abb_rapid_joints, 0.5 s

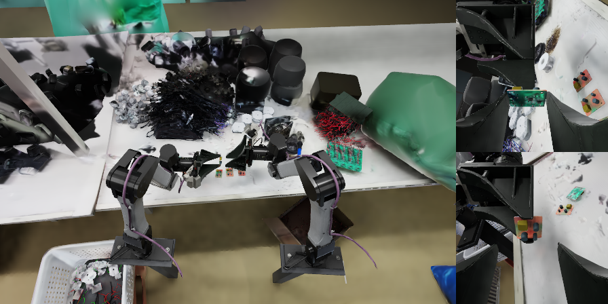R joints 24 117 53 64 -66 30, 326 14 141, 0 100 0, 86 0 -50, 66. L joints -16 109 33 77 74 60, 317 58 140, 0 -100 0, -50 0 -87, 40. Camera -173 14 1003, 53 0 -85, 4 -100 2
T_ROB_R: MoveAbsJ [24.2,117.3,53.3,63.9,-65.7,30.0], vmax, fine, tool0;
T_ROB_R: g_MoveTo 65.6;
T_ROB_L: MoveAbsJ [-16.0,109.3,32.8,77.3,73.8,59.7], vmax, fine, tool0;
T_ROB_L: g_MoveTo 40.2;

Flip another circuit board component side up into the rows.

T_ROB_R: MoveAbsJ [27.0,120.6,54.1,71.6,-61.5,33.3], vmax, fine, tool0;
T_ROB_R: g_MoveTo 66.0;
T_ROB_L: MoveAbsJ [-16.0,109.3,32.8,77.1,73.8,59.7], vmax, fine, tool0;
T_ROB_L: g_MoveTo 27.5;
